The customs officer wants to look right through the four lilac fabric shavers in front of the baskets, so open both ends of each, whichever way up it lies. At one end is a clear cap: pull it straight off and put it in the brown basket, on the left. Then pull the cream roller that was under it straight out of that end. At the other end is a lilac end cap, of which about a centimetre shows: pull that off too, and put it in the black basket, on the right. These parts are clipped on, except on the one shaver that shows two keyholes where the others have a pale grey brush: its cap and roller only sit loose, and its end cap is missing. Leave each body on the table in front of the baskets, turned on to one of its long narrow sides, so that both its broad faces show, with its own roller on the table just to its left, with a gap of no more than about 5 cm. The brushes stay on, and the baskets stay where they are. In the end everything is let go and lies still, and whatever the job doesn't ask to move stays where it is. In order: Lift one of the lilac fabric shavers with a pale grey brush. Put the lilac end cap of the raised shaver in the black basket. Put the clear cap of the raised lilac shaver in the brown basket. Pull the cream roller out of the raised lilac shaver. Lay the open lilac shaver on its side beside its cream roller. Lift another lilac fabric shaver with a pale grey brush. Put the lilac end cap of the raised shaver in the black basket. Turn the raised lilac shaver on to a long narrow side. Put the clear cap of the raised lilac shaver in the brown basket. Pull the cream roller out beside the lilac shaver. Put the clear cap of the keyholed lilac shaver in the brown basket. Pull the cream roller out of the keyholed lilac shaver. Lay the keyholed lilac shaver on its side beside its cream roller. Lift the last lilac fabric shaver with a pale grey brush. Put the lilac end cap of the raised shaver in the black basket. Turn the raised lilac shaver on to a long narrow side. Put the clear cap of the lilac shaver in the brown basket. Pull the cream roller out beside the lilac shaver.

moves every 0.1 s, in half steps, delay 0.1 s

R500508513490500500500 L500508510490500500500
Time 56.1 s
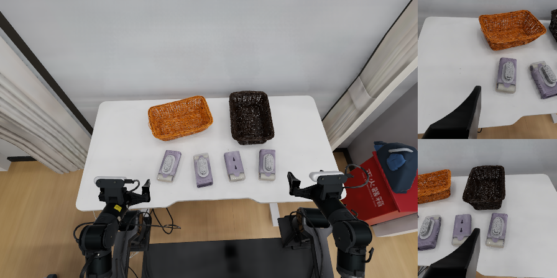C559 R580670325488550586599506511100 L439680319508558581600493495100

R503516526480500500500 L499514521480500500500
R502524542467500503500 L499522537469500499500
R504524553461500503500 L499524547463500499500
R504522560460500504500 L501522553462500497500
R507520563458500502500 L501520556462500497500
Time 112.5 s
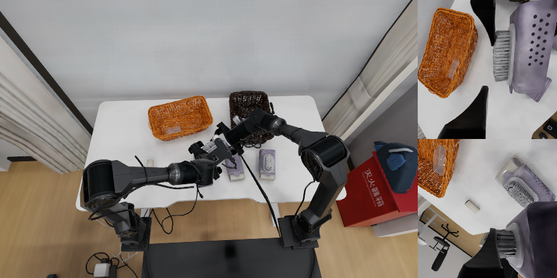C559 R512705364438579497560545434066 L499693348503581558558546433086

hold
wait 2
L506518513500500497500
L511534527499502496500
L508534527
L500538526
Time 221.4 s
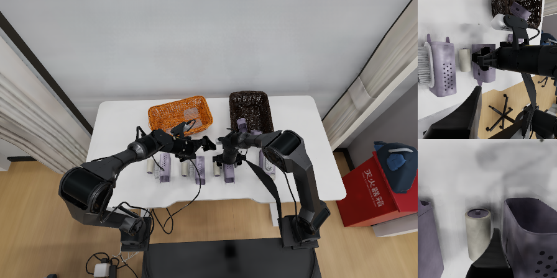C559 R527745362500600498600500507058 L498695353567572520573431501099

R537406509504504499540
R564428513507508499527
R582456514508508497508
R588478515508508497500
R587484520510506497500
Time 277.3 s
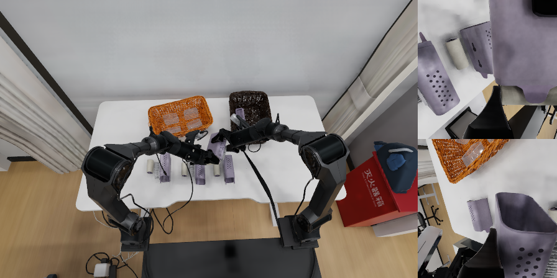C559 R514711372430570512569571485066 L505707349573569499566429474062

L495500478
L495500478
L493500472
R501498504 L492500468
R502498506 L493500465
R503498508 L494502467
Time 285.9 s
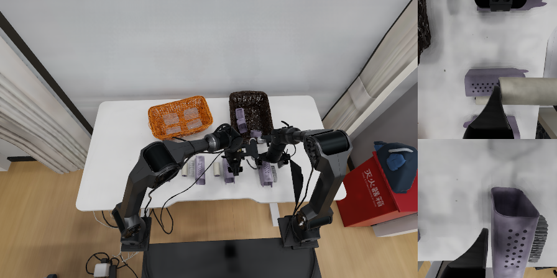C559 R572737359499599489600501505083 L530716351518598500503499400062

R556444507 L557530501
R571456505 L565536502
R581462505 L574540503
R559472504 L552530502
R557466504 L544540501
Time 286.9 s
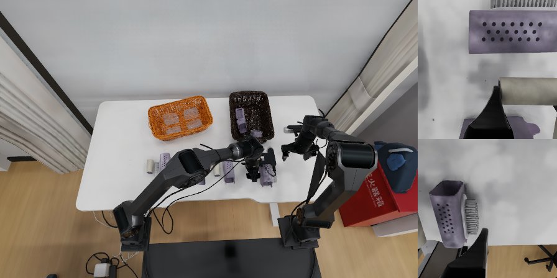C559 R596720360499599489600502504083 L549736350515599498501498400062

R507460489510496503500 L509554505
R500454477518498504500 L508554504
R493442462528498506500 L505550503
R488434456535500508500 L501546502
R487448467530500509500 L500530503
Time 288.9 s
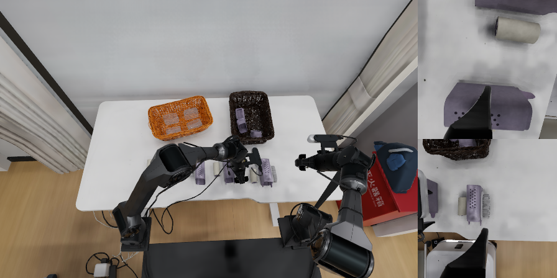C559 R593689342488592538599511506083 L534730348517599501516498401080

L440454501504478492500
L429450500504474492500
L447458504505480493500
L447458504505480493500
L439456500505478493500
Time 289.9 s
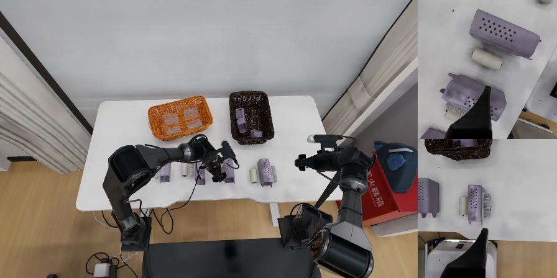C559 R593689342487591538599511507083 L508717345520597510544500410080

L444462501503480495500
L443464502503478495500
L435462498503476495500
L421460494503472495500
L438468496502478496500
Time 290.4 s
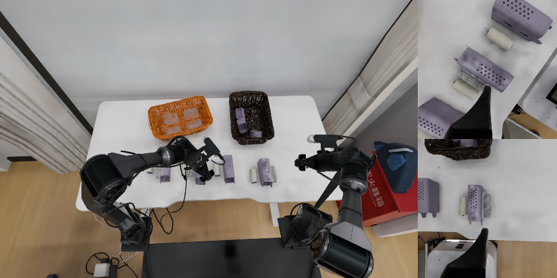C559 R593689342487591538599511507083 L494710344522596516558500418080

L435470495500476497500
L428468493500474497500
L417464489500470497500
L434472491502476499500
L433474489502476499500
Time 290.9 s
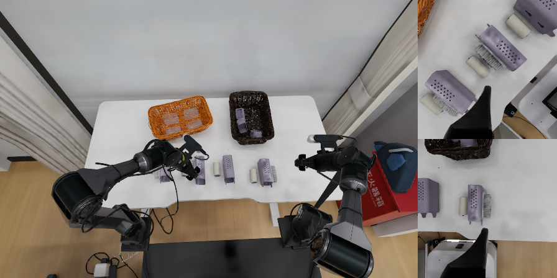C559 R593689342487591538599511507083 L481704343522595521571499430080

L426472490500474497500
L414470489500468497500
L439478490499478498500
L440480486498476497500
L432476485499472496500
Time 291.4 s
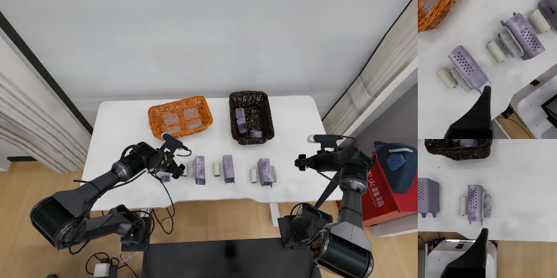C559 R593689342487591538599511507083 L467699342519594527583499444080

L424474484501468494500
L420476482501468494500
L418476480501466494500
L427478481498470494500
L428480480498470494500
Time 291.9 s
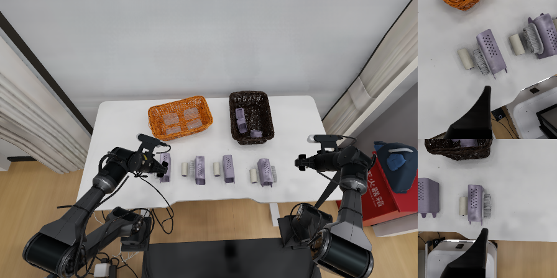C559 R593689342487591538599511507083 L451694340515593533594497465080

L427480481499468493500
L435482482501472494500
L446484484501476494500
L456486486501480494500
L464486487501482494500
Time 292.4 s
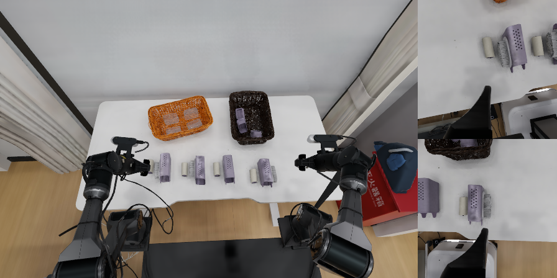C559 R593689342487591538599511507083 L435691337510593536599494489080

L471484490502486493500
L479484493503490495500
L485484497502492496500
L489484499503494498500
L489484499503494498500
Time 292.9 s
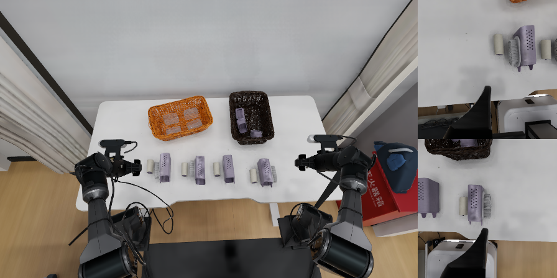C559 R593689342487591538599511507083 L429691335508593537600491499080

L489484499503494498500
L489484499503494498500
L492484499503496498500
L498486501
L504486502
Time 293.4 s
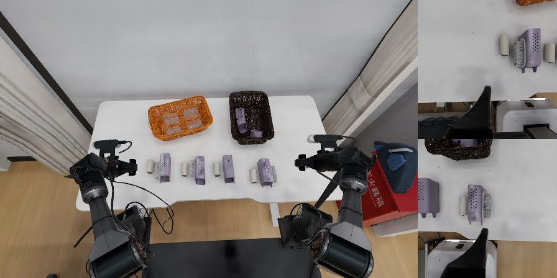C559 R593689342487591538599511507083 L426690334507592538600491503080

L506486501
L506486501
L506488501
L504490502
L503494500
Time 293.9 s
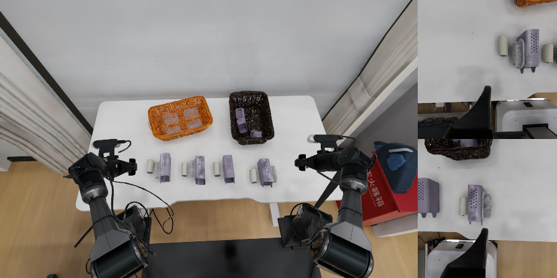C559 R593689342487591538599511507083 L427689335508592538599490503080

hold
hold
hold
hold
hold
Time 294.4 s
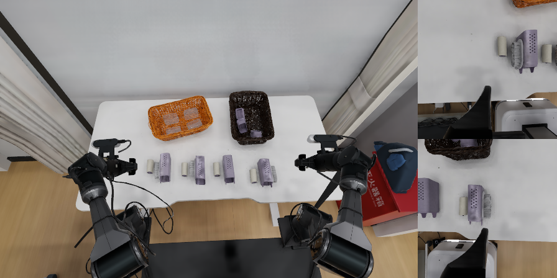C559 R593689342487591538599511507083 L427689335508592538599490503080

hold
hold
hold
hold
hold
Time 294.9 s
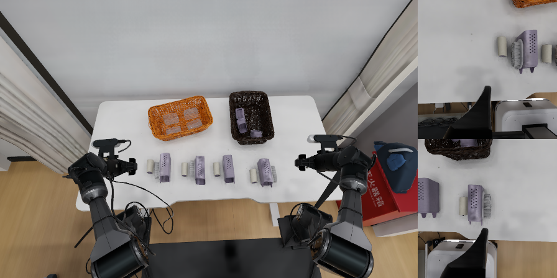C559 R593689342487591538599511507083 L427689335508592539599490503080

hold
hold
hold
hold
hold
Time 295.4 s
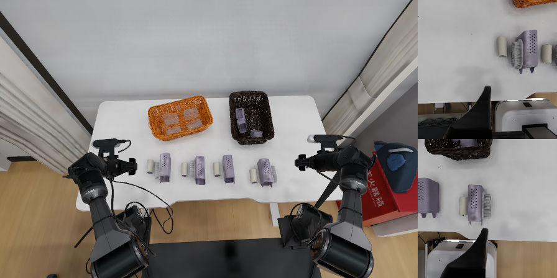C559 R593689342487591538599511507083 L427689335508592539599490503080

done
